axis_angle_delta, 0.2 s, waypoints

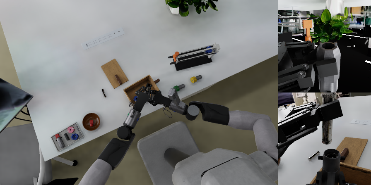R 449 46 155, 74 65 -18, 61 -76 -23, 25. L 466 33 258, 62 -78 11, 78 62 -1, 11. Camera 283 172 1120, 20 -9 -98, -41 -91 0

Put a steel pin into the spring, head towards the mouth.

right position: 0.0 0.0 0.0; gripper: 1.2
left position: 0.1 -0.1 -0.4; rotation: -0.57 -0.51 -0.65 0.1; gripper: 0.0
